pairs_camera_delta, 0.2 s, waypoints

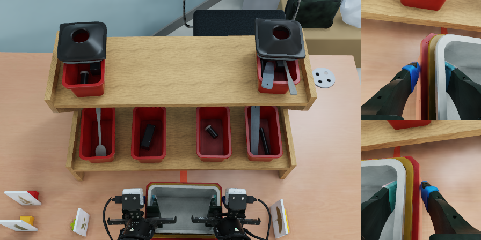R 99 204 891, -13 -44 89, 98 9 19, 21. L -81 204 890, 14 -44 89, 98 -8 -20, 20. Camera 1019, 0 -45 -90

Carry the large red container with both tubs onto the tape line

R: position x=-1 y=+12 z=+37 rotation rx=-1.4 ry=+0.0 rz=+0.0 grip=-21 | L: position x=-1 y=+14 z=+38 rotation rx=-1.8 ry=-0.1 rz=+0.1 grip=-20
